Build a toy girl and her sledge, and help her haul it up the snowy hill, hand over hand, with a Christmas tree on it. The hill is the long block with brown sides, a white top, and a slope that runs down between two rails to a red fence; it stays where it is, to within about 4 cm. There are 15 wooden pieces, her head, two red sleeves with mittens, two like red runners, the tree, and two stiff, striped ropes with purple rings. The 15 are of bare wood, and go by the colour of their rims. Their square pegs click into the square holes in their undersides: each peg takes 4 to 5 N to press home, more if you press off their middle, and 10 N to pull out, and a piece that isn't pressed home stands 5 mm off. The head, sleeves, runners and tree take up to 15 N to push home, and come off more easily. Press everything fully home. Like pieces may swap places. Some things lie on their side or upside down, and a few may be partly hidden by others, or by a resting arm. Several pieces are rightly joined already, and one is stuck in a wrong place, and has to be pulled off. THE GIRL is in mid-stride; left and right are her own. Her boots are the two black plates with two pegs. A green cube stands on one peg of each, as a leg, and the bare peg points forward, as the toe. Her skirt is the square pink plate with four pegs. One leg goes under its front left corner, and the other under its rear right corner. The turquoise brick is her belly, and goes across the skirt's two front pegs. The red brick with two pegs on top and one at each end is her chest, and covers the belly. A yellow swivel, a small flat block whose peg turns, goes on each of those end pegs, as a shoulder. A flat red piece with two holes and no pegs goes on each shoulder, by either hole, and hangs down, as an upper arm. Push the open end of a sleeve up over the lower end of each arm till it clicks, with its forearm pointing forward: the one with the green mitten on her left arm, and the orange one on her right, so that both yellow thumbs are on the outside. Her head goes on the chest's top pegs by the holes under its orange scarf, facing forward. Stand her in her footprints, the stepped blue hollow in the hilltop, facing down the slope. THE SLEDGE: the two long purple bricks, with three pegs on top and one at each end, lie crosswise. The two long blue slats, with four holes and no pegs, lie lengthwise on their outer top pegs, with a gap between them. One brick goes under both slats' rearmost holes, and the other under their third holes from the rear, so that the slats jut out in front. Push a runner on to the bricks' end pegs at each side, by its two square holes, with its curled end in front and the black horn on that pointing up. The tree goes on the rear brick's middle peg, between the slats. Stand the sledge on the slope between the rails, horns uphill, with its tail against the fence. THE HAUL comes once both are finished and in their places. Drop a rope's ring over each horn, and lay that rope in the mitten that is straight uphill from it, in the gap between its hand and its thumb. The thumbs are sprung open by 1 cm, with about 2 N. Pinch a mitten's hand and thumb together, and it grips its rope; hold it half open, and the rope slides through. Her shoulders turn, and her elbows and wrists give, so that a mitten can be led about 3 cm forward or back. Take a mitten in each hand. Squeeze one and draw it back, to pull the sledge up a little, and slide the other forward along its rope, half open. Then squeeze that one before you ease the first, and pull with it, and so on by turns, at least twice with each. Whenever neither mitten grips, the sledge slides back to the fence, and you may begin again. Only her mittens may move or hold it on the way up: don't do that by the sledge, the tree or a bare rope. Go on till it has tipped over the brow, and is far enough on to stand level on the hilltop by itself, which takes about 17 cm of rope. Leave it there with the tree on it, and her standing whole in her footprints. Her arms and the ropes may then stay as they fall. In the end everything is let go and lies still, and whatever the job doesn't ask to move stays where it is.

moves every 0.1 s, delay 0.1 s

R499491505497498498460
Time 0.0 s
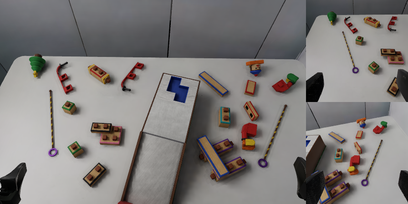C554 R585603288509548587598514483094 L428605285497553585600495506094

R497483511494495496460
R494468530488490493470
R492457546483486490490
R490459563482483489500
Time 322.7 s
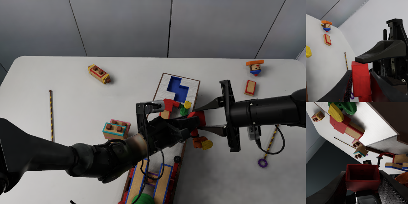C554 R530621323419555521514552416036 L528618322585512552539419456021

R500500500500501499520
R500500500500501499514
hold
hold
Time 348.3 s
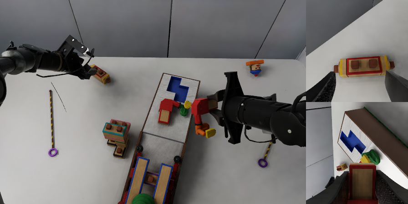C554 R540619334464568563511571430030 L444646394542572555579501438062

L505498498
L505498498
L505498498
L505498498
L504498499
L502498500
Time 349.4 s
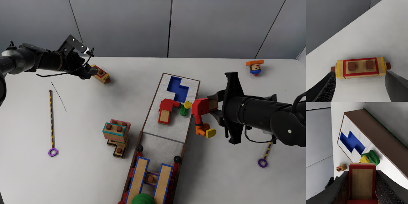C554 R541620334464569563511570430030 L445646394544571554578500437062

L509512509
L511515512
L510515515
L508514516
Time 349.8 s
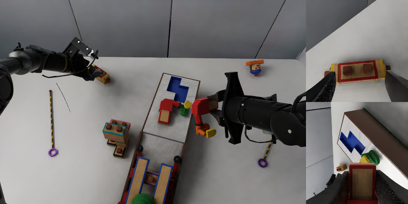C554 R541620334464569563511570430030 L448650395546572552576498435062

L505509513
L503505511
L500501507
L499499506
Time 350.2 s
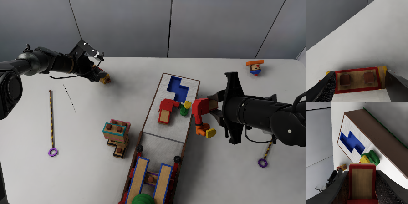C554 R541620334464569563511570430030 L451654398546572552576499435062

L498499504
L498499504
L498499504
L498499503
L498499503
L498498503
L498498503
L498498503
L498498503
L498499503
L498499503
L499499502
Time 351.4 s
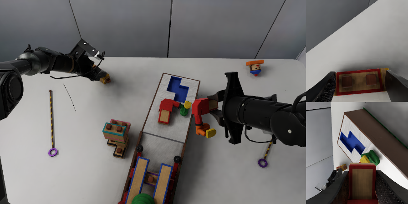C554 R541620334464569563511570430030 L450654399545572553577499436062

hold
hold
L500499501500500500468
L500499501500500500468
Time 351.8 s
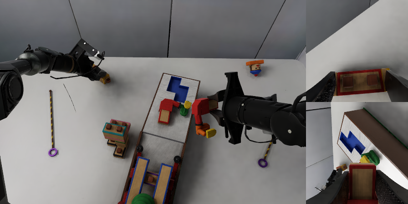C554 R541620334464569563511570430030 L450654399545572553577499436056

L500499501500500499481
L500500500500500500488
L500500500501500500488
L499500500501500500488
hold
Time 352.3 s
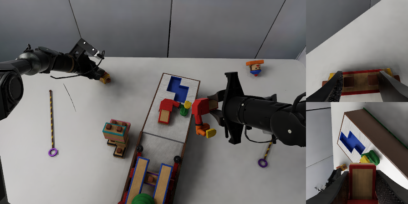C554 R541620334464569563511570430030 L450654400545571554578499437044

hold
L499502499
L499502499
L500502499
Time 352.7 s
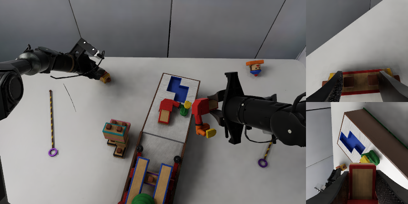C554 R541620334464569563511570430030 L451654400545571554577499436044

L500502499
L499501499
L499502499
L499502499
L499501499
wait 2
L500501499499500500514
L500501499499500500509
L500501499499500500505
hold
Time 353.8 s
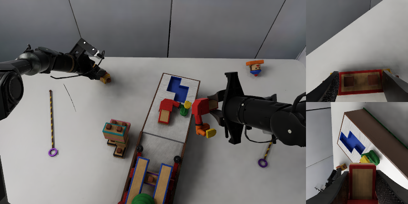C554 R541620334464569563511570430030 L451654400545571554578499437053

hold
hold
hold
hold
hold
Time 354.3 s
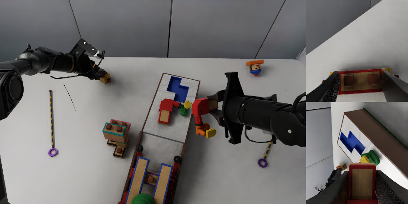C554 R541620334464569563511570430030 L450654400545571554578499437053

L500501500
L500502501
L500502501
hold
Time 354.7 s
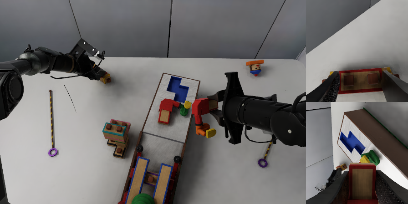C554 R541620334464569563511570430030 L450654400545572553577499437053

hold
hold
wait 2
L500500500501500500478
L500500500501500500478
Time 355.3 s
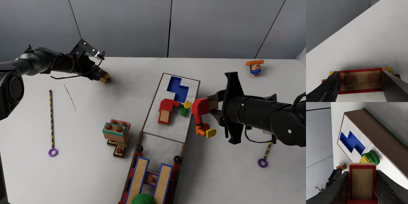C554 R541620334464569563511570430030 L450655400545572553577499437049

L500500500500499500487
L500500499500499500487
L500500499499499499487
hold
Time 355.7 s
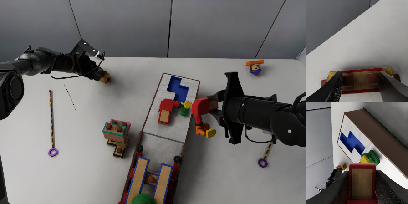C554 R541620334464569563511570430030 L450654400545571554577500436045

hold
hold
hold
R497498498502494495490 L500495499
R494497496505489490490 L500489500
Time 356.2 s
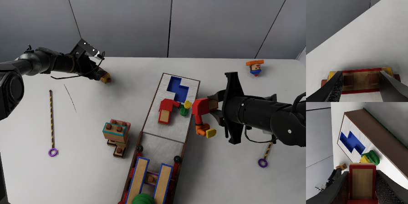C554 R541620334464569563511571430030 L450655400545571554577499437045

R487494491510476481490 L495476488502501509490
R482490488515466474490 L491463476503503519490
R479487486519458469490 L483464458507507532490
R478486484521455468490 L478473447511510542490
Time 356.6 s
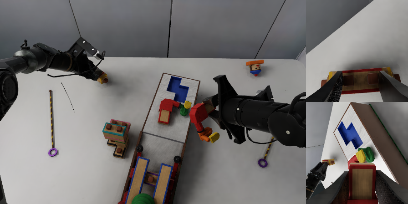C554 R538619331462571560543571444030 L448649395538576553576508435045

R479486483522454468490 L477482440514515546490
R479486482522453469490 L479485438516519546490
R480485481522453470490 L486480439519524544490
R480485480523453471490 L492475441522527542490
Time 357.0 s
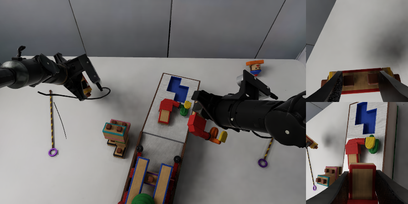C554 R532616327458573554584554492030 L442643374511579560550547428045

R481485479523453473490 L502474443523530537490
R482485478524453474490 L510474444524532534490
R483485478525453474490 L525474451525536529490
R483485477525453475490 L536473457526538526490
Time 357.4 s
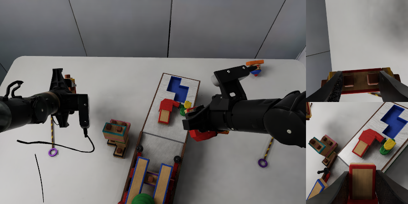C554 R526613321454575548585521548030 L441637353505567574501574433045

R484485477525453476490 L550471466527541521490
R486485477526452477490 L560469470527544519490
R487485477527451478490 L569469472525546515490
R488485476527451479490 L575470472524547513490
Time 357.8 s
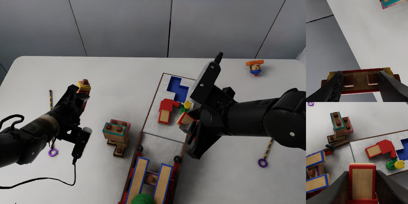C554 R521609315451577541548484586030 L455630342528549583459584464045

R488485475527451480490 L577474468521548510490
R488485474527451481490 L577477464519548509490
R489486475527451482490 L573482455517549507490
R489486475527451483490 L570486449515550507490
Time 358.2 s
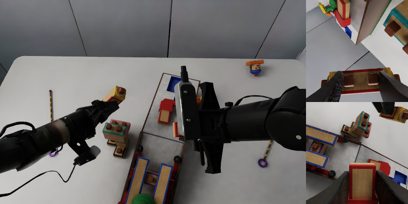C554 R517605308448578535490454588030 L477624332563538568441580510045

R489490478526454485490 L559494442511548506490
R489492481524456486490 L549500438508546506490
R488500492515471492490 L533502449505535505490
R488507502507485496490 L521502461503526503490
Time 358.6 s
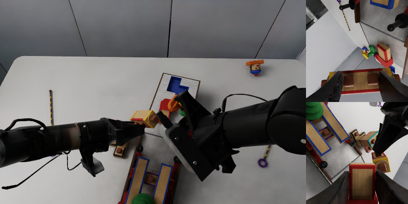C554 R514603302446579529442440555030 L495622315587537533451573548045

R490508504501496499490 L511501478502514501490
R493504504 L506500489500508500490
R496501502 L504499497501503499490
R497500501 L502498500
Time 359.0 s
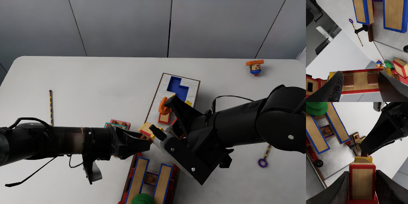C554 R511605302446580527435440547030 L498623308590539520457570557045

R497500501 L502498500
R497500500 L502497500
R497500500 L502497500
R497500500 L502497500
R497500500 L502497500
R497500501 L502497500
R498500500 L502497500
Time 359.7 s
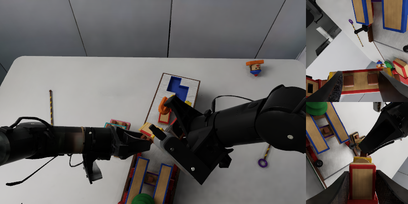C554 R511605302446580527435440547030 L498623308590539520457570558045

L501498499
L501499499
hold
hold
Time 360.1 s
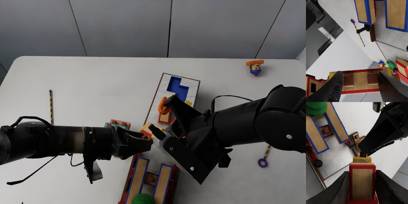C554 R511605302446580527435440547030 L498622308591538519459570558045

hold
R498502502498502502490
R497504504497505503490
R497505505498503502490
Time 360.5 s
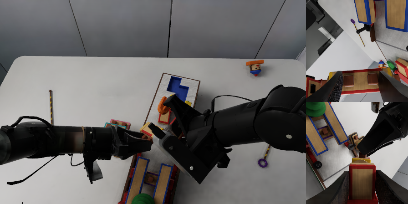C554 R510605302445579527437440548030 L499622308591538519459570558045

R497505505500501500490
R498505504
R498505504
R498506505
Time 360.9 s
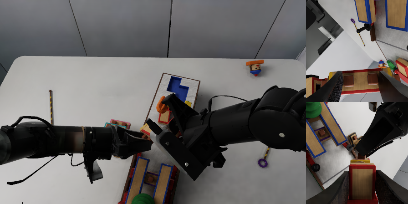C554 R509606304445579527439439551030 L499622308591538519459570558045

R497508507
R497508506
R498507506
R499505500502499500490
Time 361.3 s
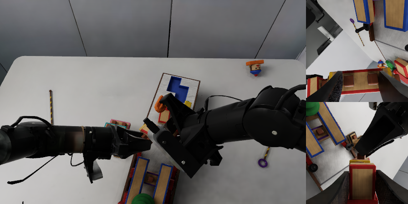C554 R509608305445579527439439551030 L498622308591538519458570558045

R500503495502499501490 L501498498
R501506492 L502497498
R501508490 L502496498
R502508491 L502496499
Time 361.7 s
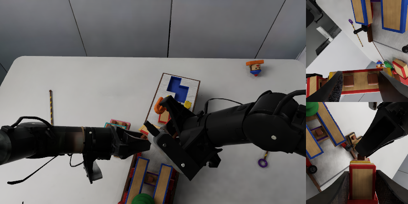C554 R508609305444578528440438550030 L498623308590539520457570557045

R502508491 L502496499
R502507492502500499490 L502495500
R502507493504500499490 L502494501
R501506494505501500490 L502494502
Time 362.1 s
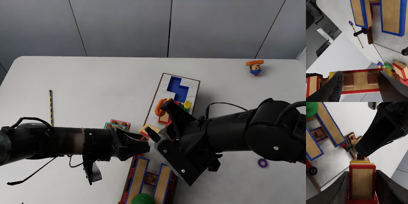C554 R508610304443576531441435549030 L498624308590539519458570558045

R500506495506501500490 L502494502
R500506496506501500490 L502493502
R500506497506502500490 L502493502
R500504499506502500490 L502493502
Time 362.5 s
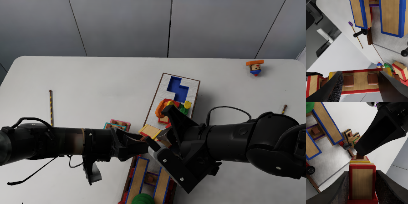C554 R508610303443573538443431546030 L498624307590540519457570558045

R499503500506502501490 L502492502
R501502506505502499490 L503492502
R502501510502501497490 L503492501
R503498507501500497490 L503492500
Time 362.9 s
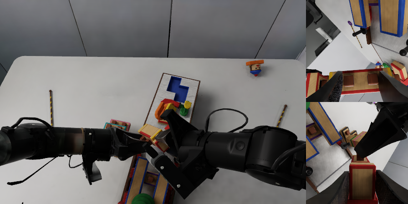C554 R507611303443570542445429544030 L497624308590540519457570557045

R503496504 L503493500
R503497502 L504493499502502499490
R503497502 L503494499502502499490
R502498502 L503494499
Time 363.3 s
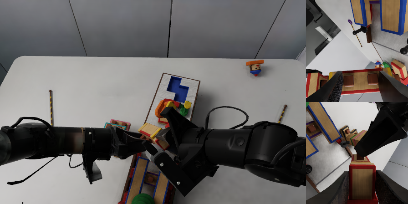C554 R508610304444571542444430544030 L498624308590539520457571556045

R502498502 L503494499
R502499502 L503495499
R502499502 L503495499
R502499502 L503495499
R502499502 L503495499
R502499502 L503495499
R502499502 L503495499
R502499502 L502495499
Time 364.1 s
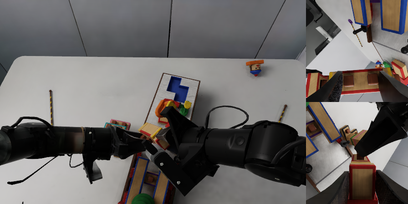C554 R508610304444571542444430544030 L498623308590539520457571556045

L502496498
L502497498
L502497498
L502497498
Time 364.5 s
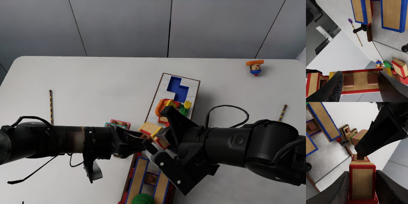C554 R508610304444571542443430543030 L498623309590539520457570557045

L502497498
L502497497
L502497497
L501497497
L501497497
L501497497
R501498498 L501497497
R502497497 L501497497
R504494494 L501497498
R504491492 L501498499
R502491493500502497490
R501492495499504493490 L499501502
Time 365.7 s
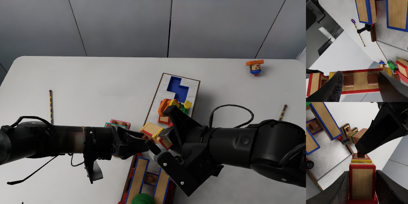C554 R509608303445572543443431544030 L499622307591537518460571558045

R500493496499506491490 L497503503
R499494497499506491490 L496505505500497502490
R498496497500504493490 L496505505500497502490
R498497498500503495490 L496506505500497502490
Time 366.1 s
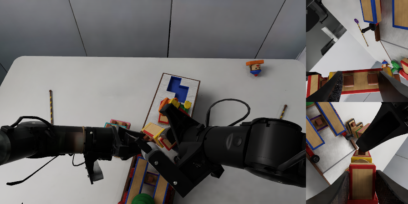C554 R510606302455577545439437548030 L500621307592536517461571559045

R498498498500501497490 L495506506499497502490
R497499498 L495506506499497502490
R497499498 L495507506499496502490
R496499497 L495507507499496502490
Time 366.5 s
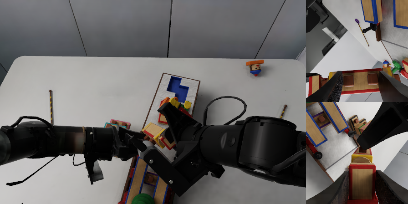C554 R511606302459579546438439550030 L500620306592536516462570560045

R496499497 L495507507499496502490
R496499498 L495507507498496502490
R496498498 L495507507498496502490
R496498498 L495507507498496502490
R496499498 L495507507498496502490
R496499498 L495507507498496502490
R496499498 L495507507498496502490
R496499498 L495507506498496502490
R496499498 L496507505498496502490
R497499498 L496506504498497502490
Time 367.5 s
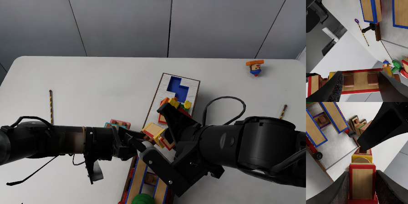C554 R510606302459579545438440550030 L500621307592536517462570561045

R498498499 L497506504498497502490
L497505503498498502490
L497505503
L497505503
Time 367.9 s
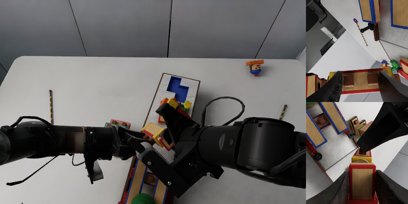C554 R510606302459579545438439549030 L499621307591536517461570560045

L497505503
L497505503
L498504502
L498505502
L498504502
L497504502
L498505502
L498505502
L498504502
L496507504500498502490
L495510505500497503490
L495510504500497503490
L495509504499497503490
